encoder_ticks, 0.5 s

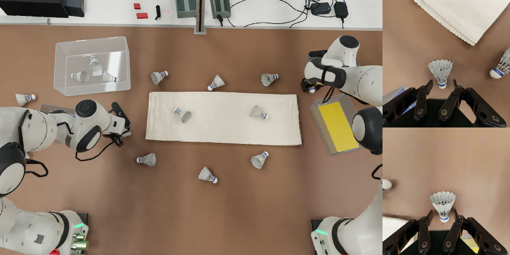R joints 8 41 -9 -101 10 141 -14, 648 -526 14, 0 1 -100, 15 -99 -1, 62. L joints -13 12 -8 -153 8 167 25, 387 369 23, 0 0 -100, -79 -62 -1, 62. Camera 11 14 1241, 33 2 -94, 2 -100 -1
2142,2513,1950,895,2157,3651,1890,62,1897,2185,1956,308,2142,3947,2332,62

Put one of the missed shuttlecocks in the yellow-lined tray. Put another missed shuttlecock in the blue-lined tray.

2152,2504,1941,878,2155,3659,1900,0,1898,2200,1958,316,2139,3952,2339,0
